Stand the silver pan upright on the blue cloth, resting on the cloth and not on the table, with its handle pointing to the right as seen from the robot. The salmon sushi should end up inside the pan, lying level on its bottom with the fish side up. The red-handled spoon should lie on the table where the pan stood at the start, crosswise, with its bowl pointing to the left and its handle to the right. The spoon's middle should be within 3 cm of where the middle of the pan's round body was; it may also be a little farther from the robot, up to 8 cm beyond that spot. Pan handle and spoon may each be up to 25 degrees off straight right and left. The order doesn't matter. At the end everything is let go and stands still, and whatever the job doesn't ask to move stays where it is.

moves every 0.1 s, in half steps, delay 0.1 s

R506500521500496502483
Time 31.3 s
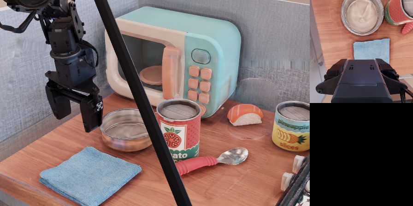C529 R473584389508600505422503563052

R507504541496492502483
R513504557494492505490
R511508559493490507500
R512510571493488507500
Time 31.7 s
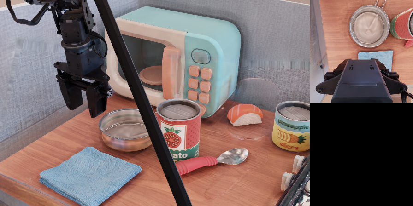C529 R475583396507600505418503558035

R515514579493488509500
R511534563493490507500
R507552543493490505500
R498550518493492505500
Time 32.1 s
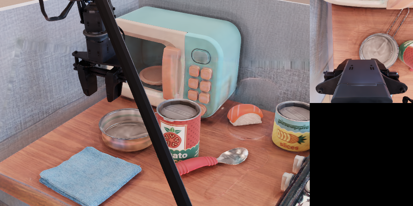C529 R480587412503600503413501549035

R494542505496496504500
R492522501
R494510499
R492504501
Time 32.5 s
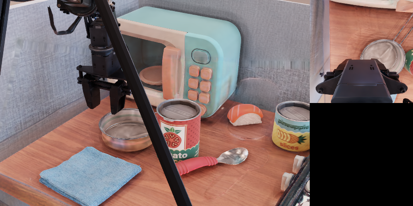C529 R480592413501600499411501546035

R492504501
R492506499
R492506499
R494504501
R496500500
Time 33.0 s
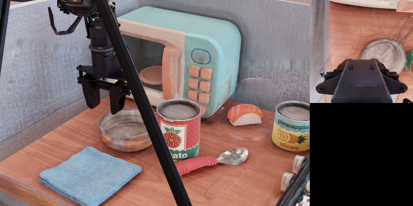C529 R480593414501600500411501546035

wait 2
R498512498
R500522496
R500520496
R499520494
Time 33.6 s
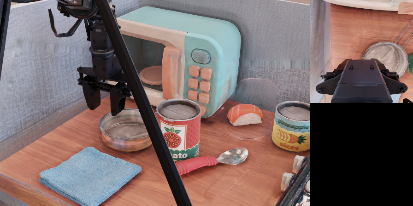C529 R480594414501600502411500546035

R500518496
R500518496
R500516496
R500516496
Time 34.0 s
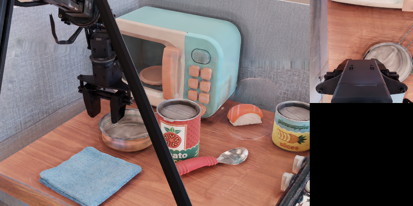C529 R480597414501600502411500546035

R500518496
R498512496
R498506496498500500465
R500502496498500500465
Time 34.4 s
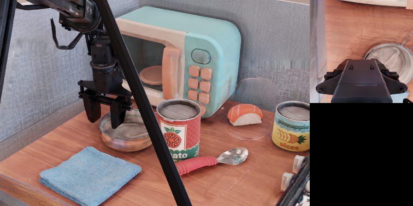C529 R480600414501600502411500546027

R500502496498500500480
R500504496498498500490
R500504496498498500490
R500502496498498500490
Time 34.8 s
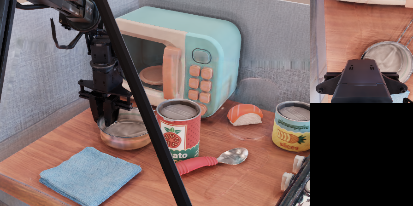C529 R480599414501600502412500548010

R500502498
R500502496
R500504496
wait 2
R491476495
R483452490
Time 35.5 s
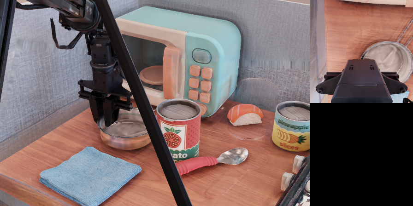C529 R480599414501600501412500547009

R471440491
R459440491
R424452491504510500492
R398466486504518498493
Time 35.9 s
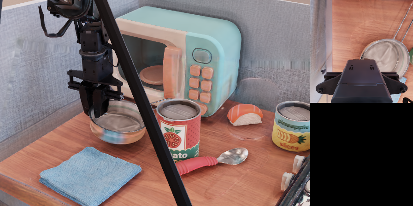C529 R475592411500600500412500548008

R401482463502544498493
R416484449504570500493
R496484446506578499493
R567486450506578497493
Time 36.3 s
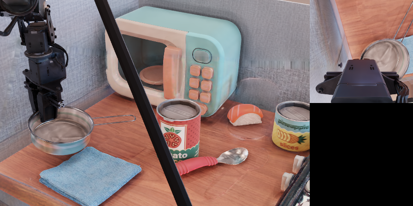C529 R457591402500600497435502576008

R596488459506582497493
R603490468506582499493
R572500480506560499493
R549508488504542498493
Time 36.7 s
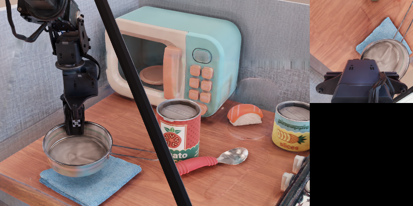C529 R473591393500600498481502598008

R524502495504524498493
R508496503504510498493
R507492505504506500493
R505492506504506500493
